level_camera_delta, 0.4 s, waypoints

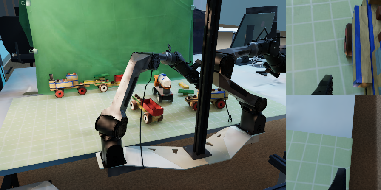R 632 294 987, 68 66 33, 47 -4 -88, 72. L 303 391 1115, 70 70 16, 20 2 -98, 83. Camera 499, 0 36 93, 100 0 0

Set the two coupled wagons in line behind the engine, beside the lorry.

R500500500500500500499 L485422487515514500501
